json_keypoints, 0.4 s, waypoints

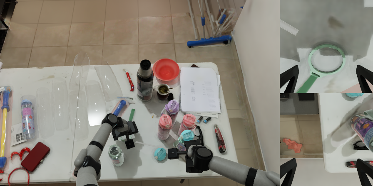R 297 -185 229, -3 -1 -100, 100 -2 -3, 89. L 489 125 27, 1 0 -100, -35 94 0, 89. Camera 20 31 1354, 48 1 -88, 0 -100 -1
{"right": {"points": [300.6, -183.6, 349.4, 242.5, -183.3, 231.0, 351.6, -185.9, 227.8]}, "left": {"points": [488.3, 125.3, 146.6, 470.0, 176.4, 26.5, 508.1, 74.3, 26.7]}}

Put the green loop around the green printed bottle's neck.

{"left": {"points": [487.6, 124.9, 128.7, 469.0, 175.9, 8.6, 507.1, 73.8, 8.7]}}
